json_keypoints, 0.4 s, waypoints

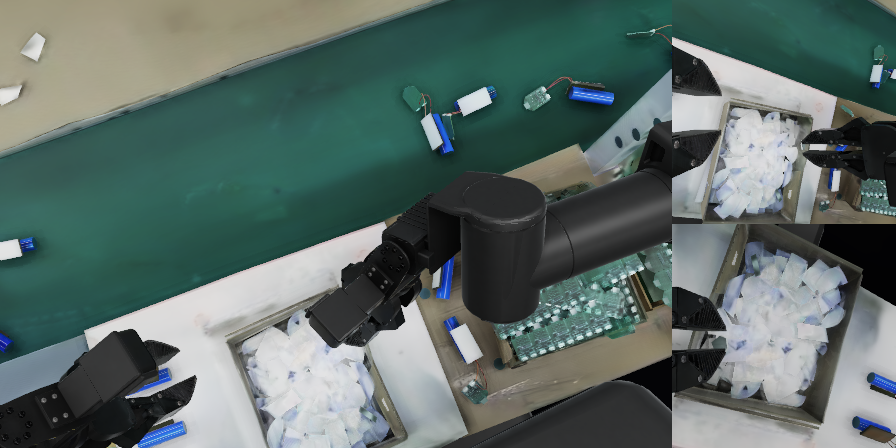R 268 55 124, -20 37 -91, 92 39 -4, 17. L 271 253 262, 13 -49 -86, -96 -26 0, 33. Camera 192 94 1030, 22 -8 -97, -33 -94 0
{"right": {"points": [292.0, 9.8, 232.3, 250.7, 47.4, 124.5, 285.1, 62.0, 122.9]}, "left": {"points": [255.4, 311.4, 366.0, 246.0, 246.3, 262.2, 297.0, 260.1, 262.3]}}

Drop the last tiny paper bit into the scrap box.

{"right": {"points": [274.0, 36.5, 217.4, 233.3, 77.7, 111.2, 259.8, 92.3, 111.1]}, "left": {"points": [255.2, 311.3, 366.0, 245.7, 246.1, 262.2, 297.2, 260.2, 262.4]}}
